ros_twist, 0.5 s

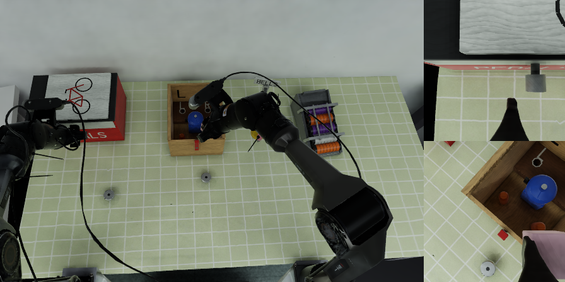R 377 -50 180, 31 35 -88, 66 -75 -6, 28. L 375 325 138, 42 1 -91, 2 -100 0, 52. Camera -1 -7 909, 41 -6 -91, -5 -100 4

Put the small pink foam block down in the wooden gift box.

right_twist: {linear: {x: 0.113, y: 0.038, z: -0.012}, angular: {x: -0.04, y: -0.02, z: -0.41}}
right_gripper: {position: 0.025}
left_twist: {linear: {x: 0.001, y: 0.001, z: 0.000}, angular: {x: 0.00, y: 0.00, z: 0.00}}
left_gripper: {position: 0.051}
